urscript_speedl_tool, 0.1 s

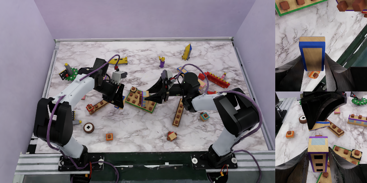R 47 789 433, -100 -1 -4, -4 6 100, 31. L -81 843 413, 64 77 1, 65 -53 -54, 31. Camera 944, 0 87 50, 100 0 0

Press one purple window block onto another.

speedl(in_tool([0.000, 0.000, 0.000, 0.00, 0.00, 0.00]), a=5) # right
rq_move(255) # right
speedl(in_tool([-0.025, -0.011, 0.019, 0.34, -0.32, -0.50]), a=5) # left
rq_move(255) # left
